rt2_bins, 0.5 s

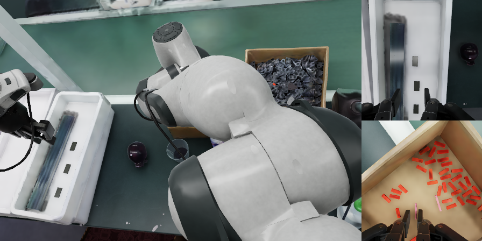R 626 22 25, 1 0 -100, 80 -60 1, 17. L 436 376 219, 0 0 -100, -5 -100 0, 40. Camera 153 -195 866, 45 28 -85, 13 -96 -25

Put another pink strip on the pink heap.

0 132 129 124 128 128 128 206 128 128 128 128 128 128 141
